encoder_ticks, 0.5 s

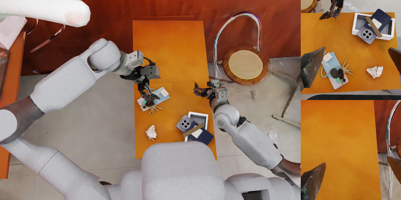R joints -52 38 3 120 72 -33 41, 545 -215 95, 81 12 -58, 14 -99 0, 88. L joints -54 -43 70 -103 -66 39 57, 415 15 325, -4 -60 -80, -100 5 1, 88. Camera -11 52 1273, 37 0 -93, -3 -100 -1
1453,2478,2084,3411,2868,1667,2517,88,1432,1560,2847,880,1302,2488,2695,88

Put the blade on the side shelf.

1393,2056,2152,3462,3054,1667,2193,88,1385,1472,2977,728,1001,2515,2251,65
